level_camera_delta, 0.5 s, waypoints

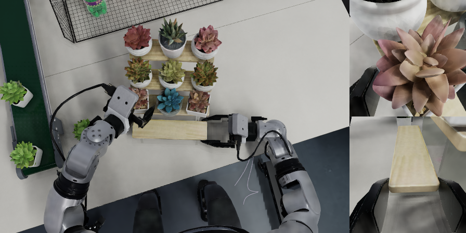R 80 786 147, -98 19 5, 5 1 100, 51. L -84 713 210, 46 57 68, 83 0 -56, 68. Camera 825, 0 97 23, 100 0 0

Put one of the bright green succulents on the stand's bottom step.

R500500500500500500458 L503506501500501500511
